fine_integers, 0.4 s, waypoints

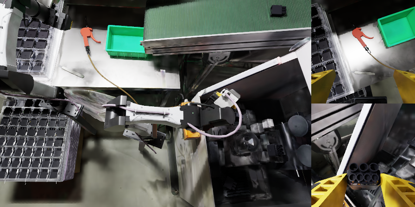R 195 -501 276, 80 -47 -37, -46 -88 11, 50. L 275 269 309, 49 -1 -87, -2 -100 1, 94. Camera -161 -247 956, 34 2 -94, 32 -94 10
19453,-50067,27630,22888,-4699,15086,4969,27504,26898,30872,30272,-257,7982,9400

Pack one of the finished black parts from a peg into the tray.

20657,-43735,26239,23141,-593,16755,755,27510,26897,30887,30270,-259,7992,9400
